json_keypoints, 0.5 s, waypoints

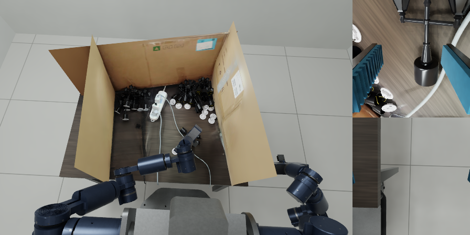R 311 -421 164, 32 2 -95, 4 -100 -1, 92. L 468 -28 73, 48 -14 -86, -65 60 -47, 47. Camera 76 50 1221, 40 0 -92, 5 -100 2
{"right": {"points": [272.8, -423.2, 277.9, 308.5, -365.3, 164.4, 313.0, -476.7, 163.8]}, "left": {"points": [410.0, -10.3, 176.8, 446.1, -7.7, 57.7, 489.8, -47.5, 88.8]}}

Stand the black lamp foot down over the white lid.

{"right": {"points": [273.1, -425.3, 278.9, 308.8, -367.4, 165.3, 313.3, -478.8, 164.7]}, "left": {"points": [418.1, -4.4, 176.9, 452.3, 0.0, 57.5, 497.4, -36.5, 86.7]}}
